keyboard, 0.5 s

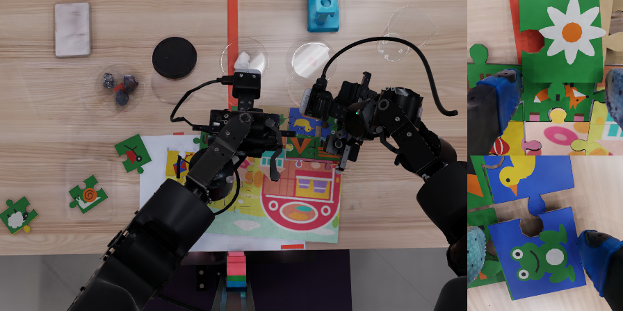R 171 825 150, -28 96 10, 29 -2 96, 52. L 17 824 140, 2 98 19, 100 0 -7, 46. Camera 848, 0 99 11, 100 0 0

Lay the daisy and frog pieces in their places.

R> a2 f3 w1 j1 x5 L> d2 f4 w2 x4
